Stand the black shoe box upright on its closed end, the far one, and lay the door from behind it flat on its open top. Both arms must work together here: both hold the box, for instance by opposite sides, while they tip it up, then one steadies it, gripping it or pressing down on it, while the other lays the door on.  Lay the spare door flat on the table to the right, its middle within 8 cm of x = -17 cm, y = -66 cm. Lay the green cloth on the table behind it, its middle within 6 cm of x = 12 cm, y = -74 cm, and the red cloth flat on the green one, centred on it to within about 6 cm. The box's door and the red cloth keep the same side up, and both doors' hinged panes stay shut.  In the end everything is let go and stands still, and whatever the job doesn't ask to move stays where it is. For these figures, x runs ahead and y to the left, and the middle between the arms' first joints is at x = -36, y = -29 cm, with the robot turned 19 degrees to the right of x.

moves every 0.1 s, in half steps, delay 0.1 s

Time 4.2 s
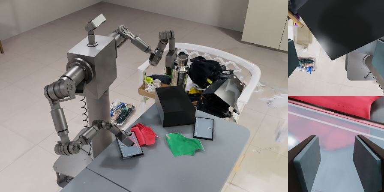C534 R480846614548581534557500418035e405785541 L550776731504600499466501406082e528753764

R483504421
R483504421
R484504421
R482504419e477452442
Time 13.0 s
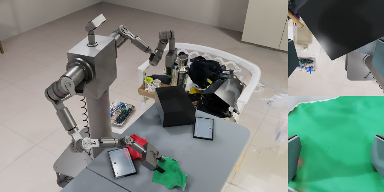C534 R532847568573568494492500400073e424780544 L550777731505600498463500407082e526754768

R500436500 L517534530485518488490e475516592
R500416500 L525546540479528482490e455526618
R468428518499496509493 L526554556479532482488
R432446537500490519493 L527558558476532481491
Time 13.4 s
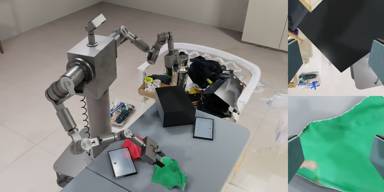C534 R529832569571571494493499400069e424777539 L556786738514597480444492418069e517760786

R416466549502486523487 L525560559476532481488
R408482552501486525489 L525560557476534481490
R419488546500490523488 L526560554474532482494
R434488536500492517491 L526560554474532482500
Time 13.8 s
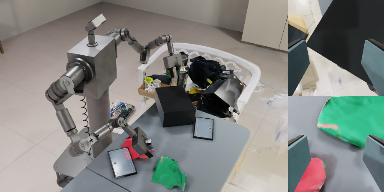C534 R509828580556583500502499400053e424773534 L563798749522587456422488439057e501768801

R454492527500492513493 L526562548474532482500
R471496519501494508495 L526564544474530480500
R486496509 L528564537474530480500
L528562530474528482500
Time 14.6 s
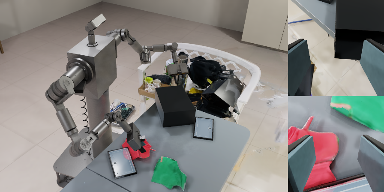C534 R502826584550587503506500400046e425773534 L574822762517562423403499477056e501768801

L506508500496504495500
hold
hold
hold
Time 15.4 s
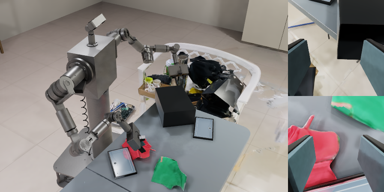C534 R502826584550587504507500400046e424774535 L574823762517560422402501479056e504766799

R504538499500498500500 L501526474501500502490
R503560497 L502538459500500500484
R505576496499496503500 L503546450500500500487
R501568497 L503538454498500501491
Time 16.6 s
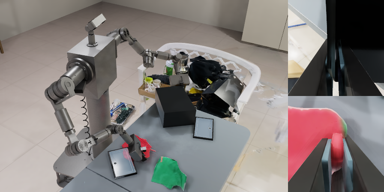C534 R503848583549587504509500400009e420779538 L576836746517560422402501480004e507770789

R500500500500500500492
R500500500500500500492
hold
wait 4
R500482500
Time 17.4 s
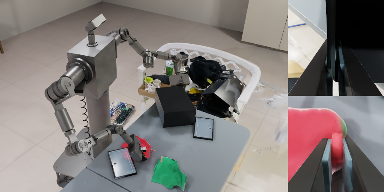C534 R503848583549587504509500400008e420778538 L576836746517560422402501480004e507770789

R500462500
R503428501
R502402499
R504386501
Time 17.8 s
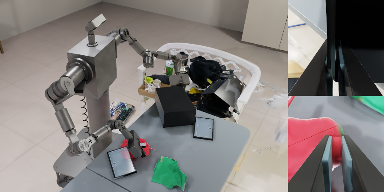C534 R503835584549587504509499400008e423775536 L576836746517560422402501480004e507770789

R504380501
R504376501
R504376501
R510376503
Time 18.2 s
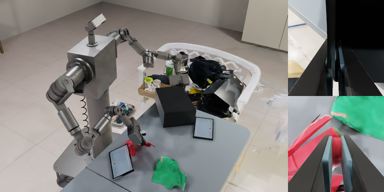C534 R503809583548588504509499400008e433766534 L576836746517560422402501480004e507770789

R516376503501502497493e557462518
R544388505500510494493e565470540
R570404511501514491493
R593444511500518489493
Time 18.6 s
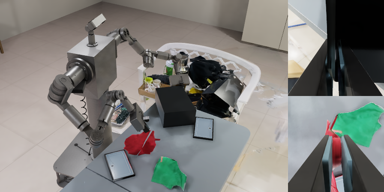C534 R515783584553585499500499400008e447758541 L576836746517560422402501480004e507770789

R612476511499524490493e552488568
R614498510499526492493e545498579
R614512515499524490493
R608516512497524491493
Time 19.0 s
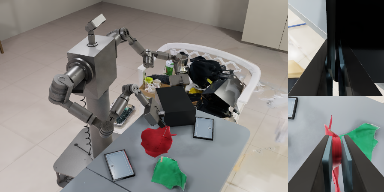C534 R540784586557581488481499402008e457753556 L576836746517560422402501480004e507770789

R605514509499524492493
R590510508499518492493e529480577
R573506508498514494493e522482573
R548506508501512497493
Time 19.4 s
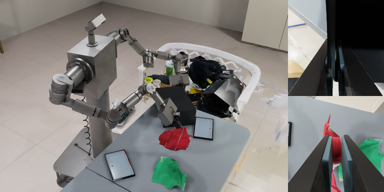C534 R557786587559578479468499405008e462749567 L576836746517560422402501480004e507770789

R532502506501508496493
R516502503
hold
hold
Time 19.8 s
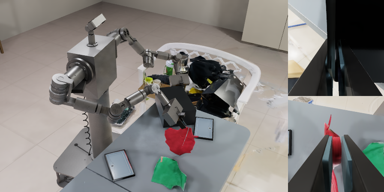C534 R561787588560577478465500406008e464747573 L576836746517560422402501480004e507770789

hold
hold
hold
hold
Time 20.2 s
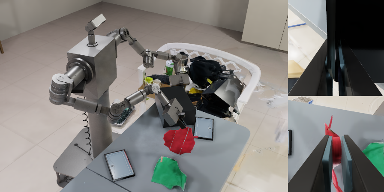C534 R561787588560577478465500406008e464747573 L576836746517560422402501480004e507770789

hold
hold
hold
hold
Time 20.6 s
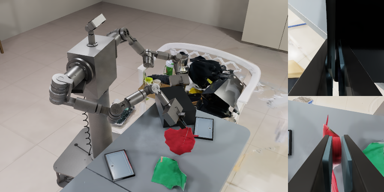C534 R561787588560577478465500406008e464747573 L576836746517560422402500480004e507770789

hold
hold
hold
hold
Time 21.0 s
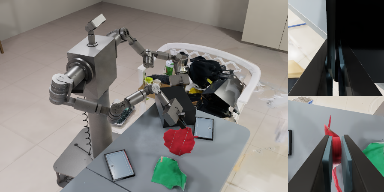C534 R561787588560577478465500406008e464747573 L576836746517560422402501480004e507770789

hold
hold
hold
hold
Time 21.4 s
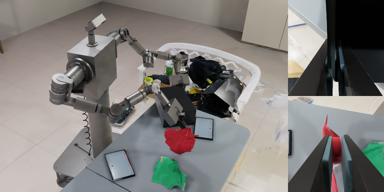C534 R561787588560577478465500406008e464747573 L576836746517560422402501480004e507770789

hold
R495512485
R492522471
R483542447
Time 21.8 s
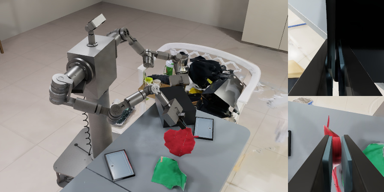C534 R560788585560577477465500406008e462749569 L576836746517560422402501480004e507770789

R476558426
R468562411
R465560406
R463558403
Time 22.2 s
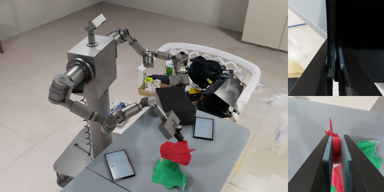C534 R554801567560577478465500406008e455758557 L576836746517560422402501480004e507770789

R463558403
R463566409e447540457
R465572415e447538466
R469584424
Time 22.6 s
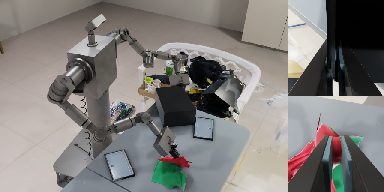C534 R548814549561577478466501406008e444767547 L576836746517560422402501480004e507770789

R471590430
R475588447
R481582460
R488572472
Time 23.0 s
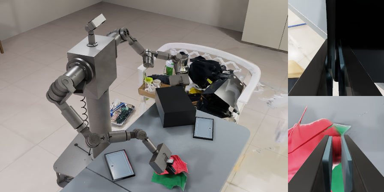C534 R543833536561576478465501406008e437772544 L576836746517560422402501480004e507770789

R491562482
R494546489
R495534491
R499516496498500501538
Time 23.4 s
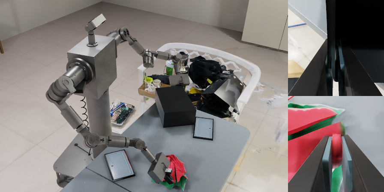C534 R542843532560577478465501406008e436774546 L576836746517560422402500480004e507770789

R498504501498500501538
R499500503500500500525
R500500500500500500505
hold
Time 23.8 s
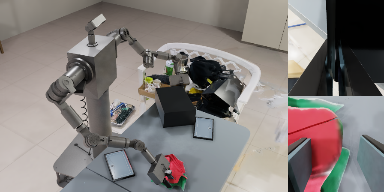C534 R541844532560577477465500406045e436774546 L576836746517560422402500480004e507770789

hold
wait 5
R499480503 L498482501
R499460503 L494464500
R500444511502498499500 L489458498500496500497
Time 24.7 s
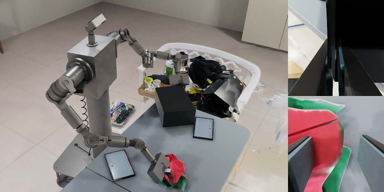C534 R541840533560577477465499406045e435774545 L575833746516560422402500480004e503773791

R498432518502496499500 L487454494500492500497
R489444540499490498500 L484474480500476500497
R481462560499484496500 L485492465500462500497
R475480568501482496500 L476498457500458500497
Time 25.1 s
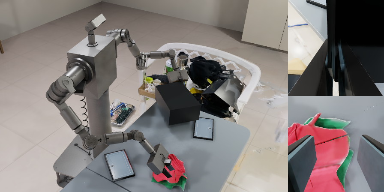C534 R538827544563576483473501404045e431774541 L573826741534561428409500458004e486783790

R474490571501482496500 L474498456500454500497
R475494573501482496500 L468500458500454500497
R475492573501482496500 L464500458500454500497
R472492571501482496500 L461500461498452501497
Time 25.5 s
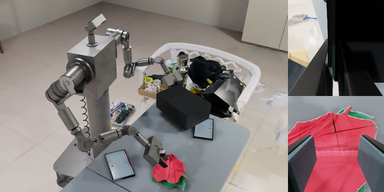C534 R534825558567574491485502401045e426777540 L568825734555561443428502431004e466794775

R472492571501482496500 L455500463498452501497
R473492573501482496500 L449500463498454501497
R475490573501482496500 L444500463496454499497
R475492573499482498500 L438502469498452501497
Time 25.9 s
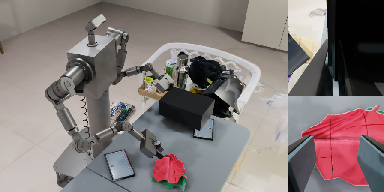C534 R528823574570571501499502400045e422780542 L558825728573560467458502409004e445797749

R473492573499482496500 L432502469497452503497e394482502
R474490575501482496500 L413498465500454500497e396476507
R475492573501482496500 L409500471500452500497e416478513
R478492574502482495500 L398502481500452500497
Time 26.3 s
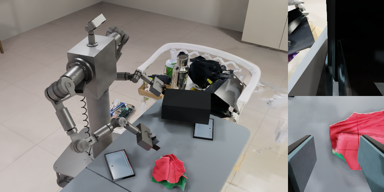C534 R522821589572569510513501401045e420783545 L543825724579561496494501400004e425792742

R476494575502484495500 L388504483499452498497
R478496576500484494500 L388512491500460500497e453482517
R479498578501482496500 L392512496501468502497e464484517
R481498577502484495500 L408514497500476500497
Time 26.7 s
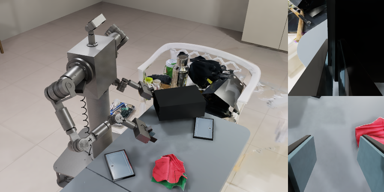C534 R517820606572566520526501403045e419785549 L519826723577560522528501404004e414788745

R482498574502484493500 L423518500500480500497
R483500576504484492500 L454530502501488502497e511512524
R485502577504486492500 L485538499e535528538
R485506577504486492500 L503530497
